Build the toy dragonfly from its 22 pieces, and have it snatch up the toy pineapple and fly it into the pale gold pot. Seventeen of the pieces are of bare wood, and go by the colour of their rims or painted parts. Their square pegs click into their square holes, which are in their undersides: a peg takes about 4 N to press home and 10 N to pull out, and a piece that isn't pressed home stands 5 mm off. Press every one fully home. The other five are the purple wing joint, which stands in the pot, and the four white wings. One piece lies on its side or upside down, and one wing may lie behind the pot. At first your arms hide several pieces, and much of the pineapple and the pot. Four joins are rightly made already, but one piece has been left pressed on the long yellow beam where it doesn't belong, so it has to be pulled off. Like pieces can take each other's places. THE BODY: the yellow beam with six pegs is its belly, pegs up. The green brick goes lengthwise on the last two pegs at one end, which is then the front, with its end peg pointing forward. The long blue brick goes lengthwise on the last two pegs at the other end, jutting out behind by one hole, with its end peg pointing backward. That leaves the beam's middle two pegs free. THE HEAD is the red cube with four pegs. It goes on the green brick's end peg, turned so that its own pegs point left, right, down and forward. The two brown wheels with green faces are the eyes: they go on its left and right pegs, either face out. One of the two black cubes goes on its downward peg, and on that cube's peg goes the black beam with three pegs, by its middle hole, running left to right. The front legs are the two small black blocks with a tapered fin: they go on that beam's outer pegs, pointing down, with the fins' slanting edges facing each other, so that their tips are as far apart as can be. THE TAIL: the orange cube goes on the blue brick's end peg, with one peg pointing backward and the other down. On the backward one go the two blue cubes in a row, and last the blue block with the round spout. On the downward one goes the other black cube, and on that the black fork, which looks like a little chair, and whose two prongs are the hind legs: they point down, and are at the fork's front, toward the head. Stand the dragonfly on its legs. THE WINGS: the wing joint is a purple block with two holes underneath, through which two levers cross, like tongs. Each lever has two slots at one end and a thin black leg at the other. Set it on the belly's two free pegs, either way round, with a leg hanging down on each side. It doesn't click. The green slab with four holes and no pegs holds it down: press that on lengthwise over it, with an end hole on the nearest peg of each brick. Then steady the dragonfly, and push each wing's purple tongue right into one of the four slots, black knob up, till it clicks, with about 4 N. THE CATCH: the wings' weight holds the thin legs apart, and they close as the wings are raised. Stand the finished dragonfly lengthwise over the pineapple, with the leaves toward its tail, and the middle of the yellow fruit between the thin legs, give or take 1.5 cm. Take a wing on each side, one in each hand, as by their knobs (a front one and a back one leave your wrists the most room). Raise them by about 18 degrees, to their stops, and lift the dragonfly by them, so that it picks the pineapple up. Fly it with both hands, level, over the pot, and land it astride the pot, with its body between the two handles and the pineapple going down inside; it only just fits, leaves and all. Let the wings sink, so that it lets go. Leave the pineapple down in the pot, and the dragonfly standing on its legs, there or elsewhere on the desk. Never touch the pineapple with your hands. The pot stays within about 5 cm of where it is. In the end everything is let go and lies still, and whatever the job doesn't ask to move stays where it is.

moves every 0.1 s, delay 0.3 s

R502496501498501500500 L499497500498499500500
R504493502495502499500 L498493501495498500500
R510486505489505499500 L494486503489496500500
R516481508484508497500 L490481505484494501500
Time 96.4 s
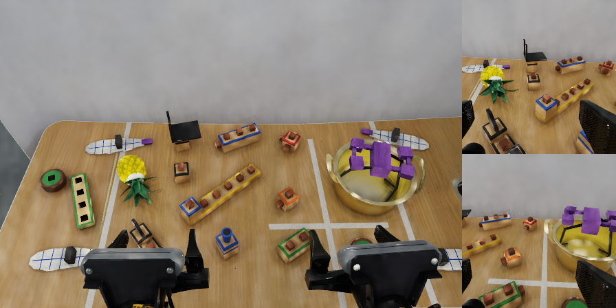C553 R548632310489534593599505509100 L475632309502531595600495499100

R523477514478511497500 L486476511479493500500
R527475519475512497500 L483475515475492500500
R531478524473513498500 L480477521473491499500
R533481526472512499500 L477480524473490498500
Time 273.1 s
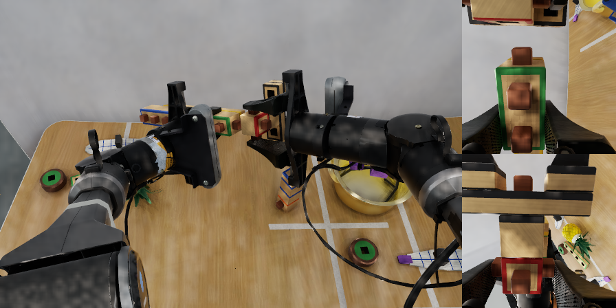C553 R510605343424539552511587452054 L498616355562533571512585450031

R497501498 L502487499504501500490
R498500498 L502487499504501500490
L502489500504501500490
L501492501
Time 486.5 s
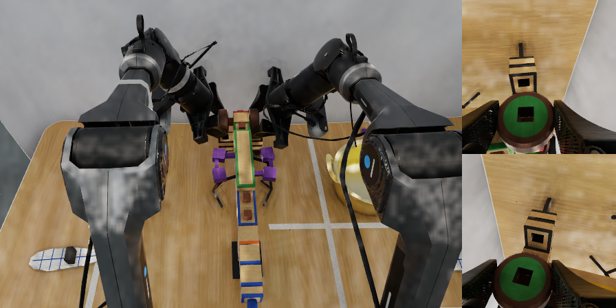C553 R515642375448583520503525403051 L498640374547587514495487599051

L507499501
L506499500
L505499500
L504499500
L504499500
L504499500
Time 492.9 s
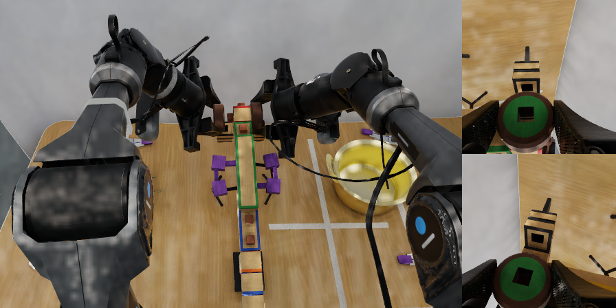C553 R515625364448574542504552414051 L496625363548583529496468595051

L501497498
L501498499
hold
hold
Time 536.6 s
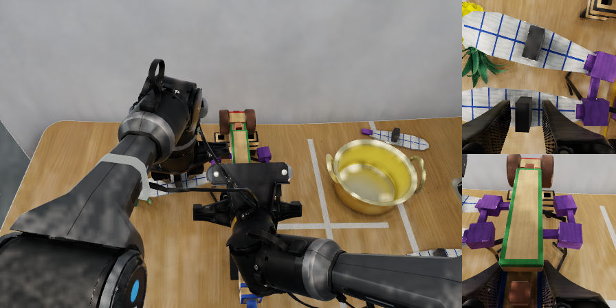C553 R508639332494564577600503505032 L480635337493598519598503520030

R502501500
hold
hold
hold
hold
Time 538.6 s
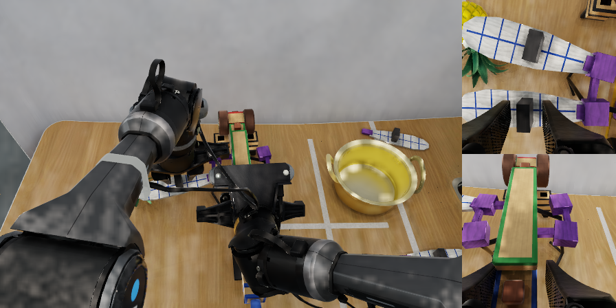C553 R510640332496564577600500506041 L480635337493598519598503520030

R504467494499501501500
R509462507497502500500
R514458518496503500500
R525458532495504499500
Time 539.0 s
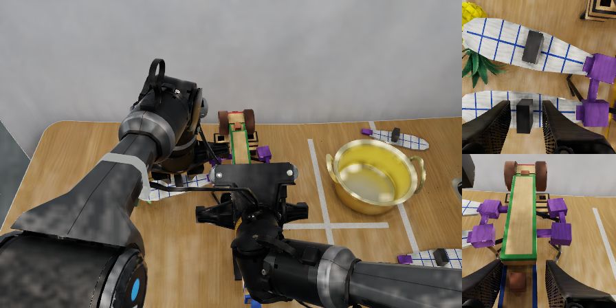C553 R510634329496564577600501505041 L480635338493598519598503520030

R530460540495503498500
R537471545493503497500 L499498502
R540481546491502496500 L499497504
R543500548489502496500 L498493507
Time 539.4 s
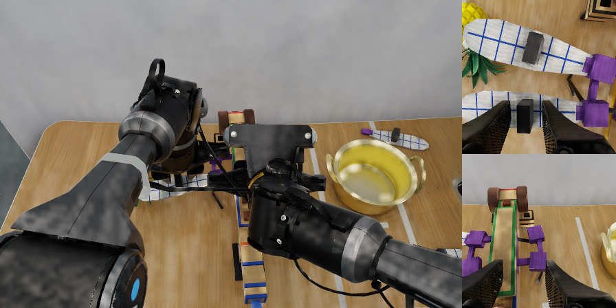C553 R517622337502568573600500497041 L480635338493598519598503520030

R542512549488501498500 L498490510
R543522552490501501500 L501488509500499502500
R543527555493500503500 L504487507501498504500
R546528554497501504500 L510489500505495507531
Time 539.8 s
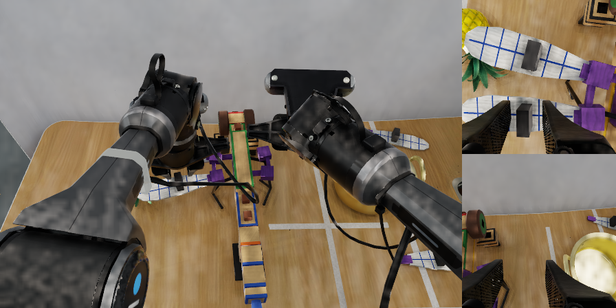C553 R535619351512577563599494488041 L480633340493598520598503520030

R550529552499501504500 L515489494508493511531
R555527547502502504500 L521488491516492512517
R559526544503503504500 L524484488522492512500
R564525538505504503500 L529481489529494507500
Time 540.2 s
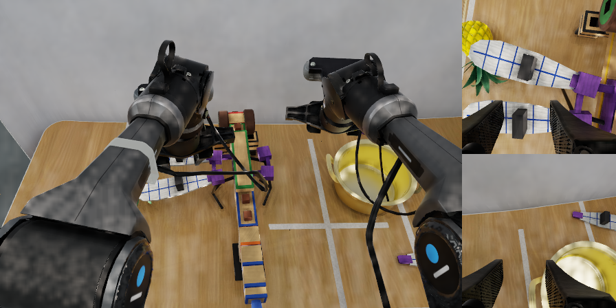C553 R552631365514585550598494484041 L482630342488597522597507522051

R566525534506504502500 L532479491534496502500
R565523528507505501500 L536485488534503497500
R564521524507505501500 L538491484532508494500
R552514519507504500500 L536505477525515494500
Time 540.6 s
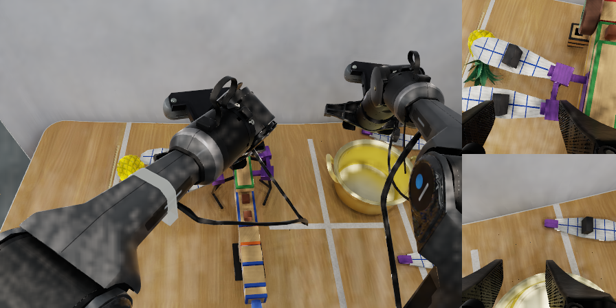C553 R574644375513588546597498477041 L492626338474587542594513530061

R542508516507503499500 L532514473519518496500
R524499514507501498500 L523518475511517499500
R512494514507500498500 L516517478506515502500
R504490514506499498500 L508509487503509501500
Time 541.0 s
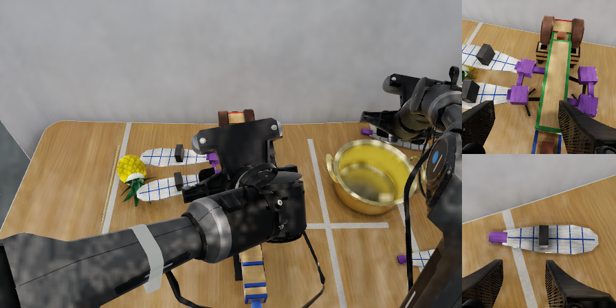C553 R594655378514588545595500470041 L504625331483570570598501522061

R503489513506499498500 L503503494502505500500
R502489512506499498500
R502490512506499498500 L500498500
R502490512505499498500 L500498500
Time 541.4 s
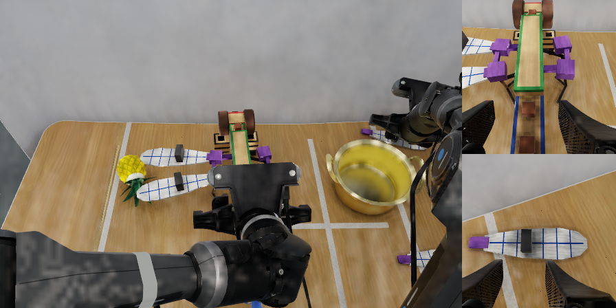C553 R598656379515587546595501469041 L509631325493565575600502507061

R502490511505499498500 L500498500
R501492509505499498500
R500495506503499499500
R499497504
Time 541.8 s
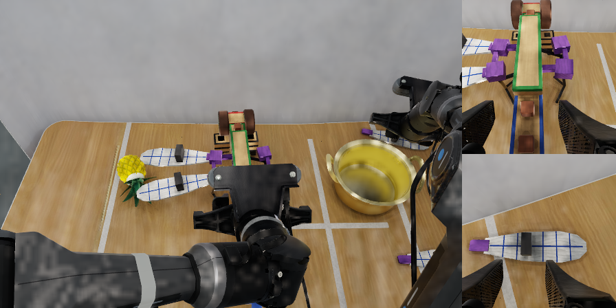C553 R599656380515587548595501469041 L509631325494565576600502506061

R499498501
hold
hold
hold
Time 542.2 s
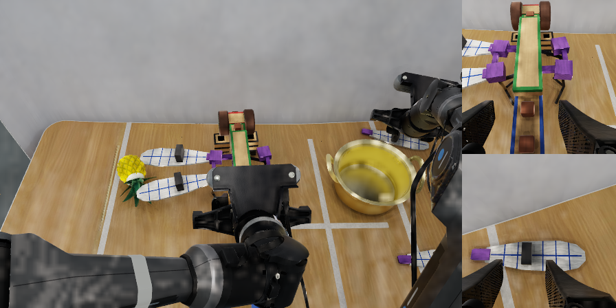C553 R599654382516585551595500470041 L509630325495564576600501506061

R499504502500500500495 L499503503501499500495
R499509504500501500495 L499507507501498499495
R501516508 L498512513
R502521512 L498517518
R504521513 L498518518
R504519512 L498517517
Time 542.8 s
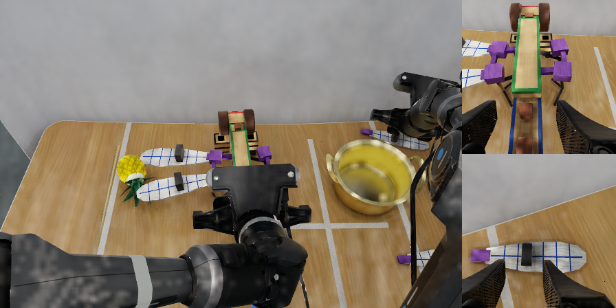C553 R599655383515585551595501470036 L509631326496563577600499506056

R503514510 L498514513
R503510508 L498511510
R502506505 L498508506
R502503503 L498506503
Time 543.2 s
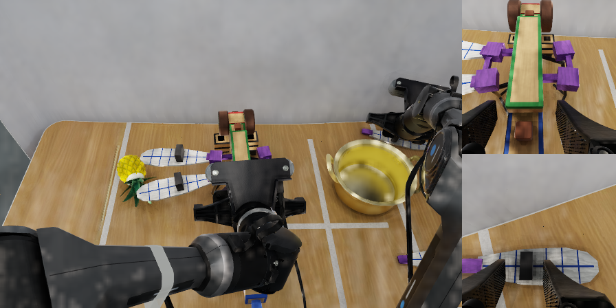C553 R600662386515585550595501469036 L509635331496563577600499507056

R501502502 L498505502
L498505501
L498505501
L499503501
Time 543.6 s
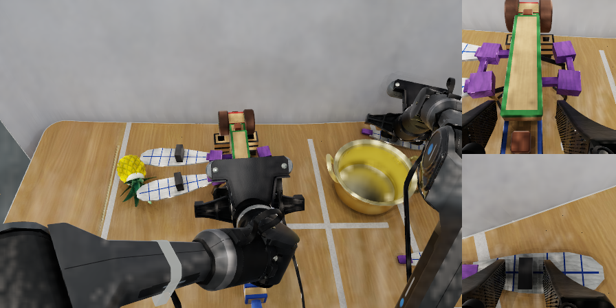C553 R600664387515585550595501469036 L509637333496563577600498506056

R501501501500500499464 L499502501500499501462
R501500500500500500464 L499501500500499500462
R500500500500500500479 L500500500500500500477
R500500500500500500489 L500499500500500500488
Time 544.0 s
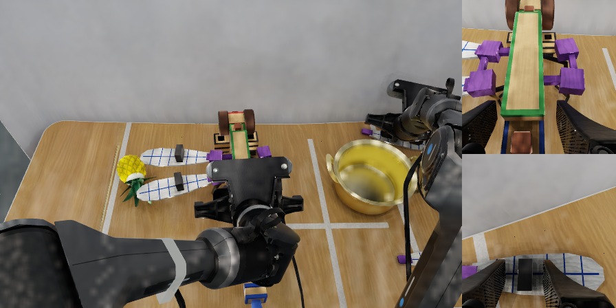C553 R600664387516585550595501469028 L509638333495564577600500507049

R500500500500500500489 L500499500500500500488
R500500500500500500489 L500499500500500500488
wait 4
R499498500
R498495500
R498489500
R499483499
R492475497499498500490
R485469496499497499490
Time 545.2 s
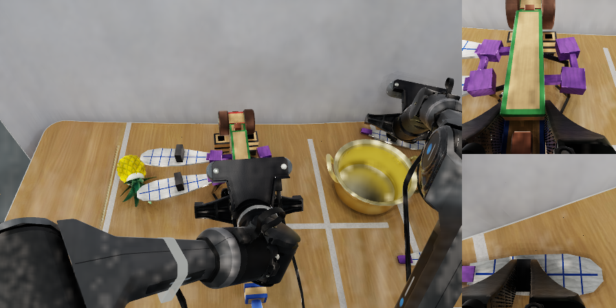C553 R600664388516585550595501469012 L509638333494564577600500507031

R468464492499493499490
R455463489499490499490
R440464480499486499490
R431467474498483498490
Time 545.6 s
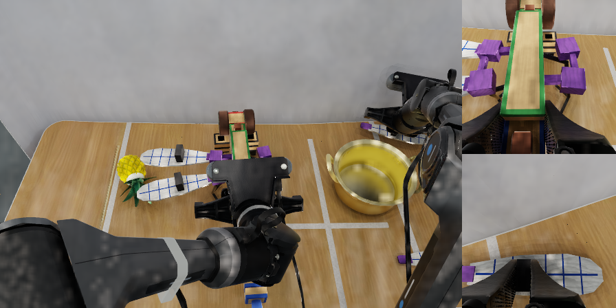C553 R597657388515585551596500471012 L509638333494564577600500507031

R428470466498481498490
R428472461498481498490
R432475454498481497490
R435477450498481498490
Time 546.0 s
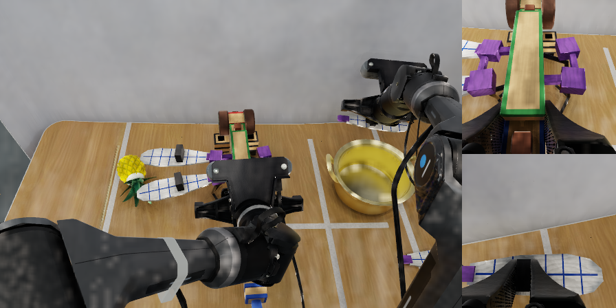C553 R578645383509584553599499486012 L509638333494564577600500507031

R444482452498482498490
R453487455498484498490
R465493465498489498490
R475497473498493499490
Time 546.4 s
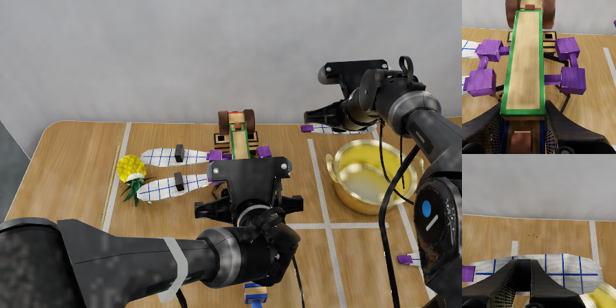C553 R555636371499584554600497508012 L509638333494564577600500507031

R485500483498497499490
R491501489
R495501492
R498501493
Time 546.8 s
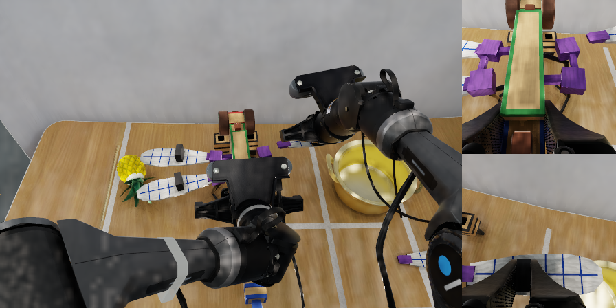C553 R543633361493584554598495521012 L509638333494564577600500507031

R499501493
R500501493
R501501494
R501501494
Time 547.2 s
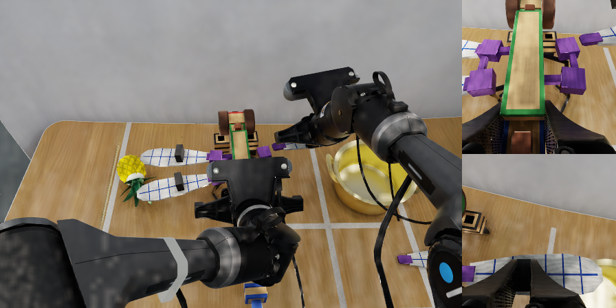C553 R541633360493584554598495521012 L509638333494564577600500507031

R502502494
R501501495
R501501497
hold
